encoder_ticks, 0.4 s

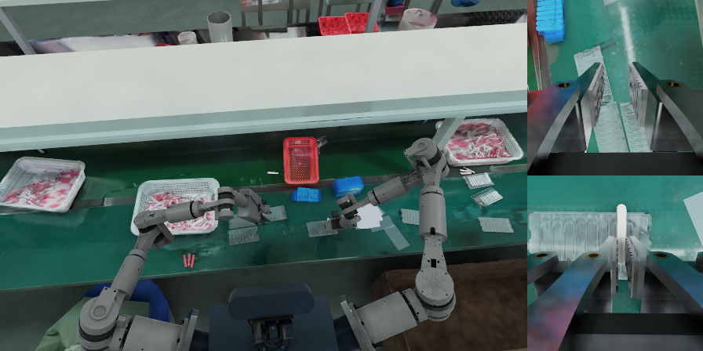R joints -8 58 -19 -108 48 56 107, 426 -302 34, 38 1 -93, 5 -100 1, 7. L joints 14 91 -38 -90 -60 85 9, 428 -28 171, 17 -40 -90, -96 15 -25, 21. Camera -144 17 1295, 56 -4 -83, -8 -100 -1
1956,2705,1836,815,2589,2683,3268,7,2206,3085,1614,1021,1365,3014,2155,21

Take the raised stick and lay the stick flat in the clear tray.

1955,2703,1834,814,2586,2683,3269,3,2333,3107,1475,962,1574,3139,1938,22
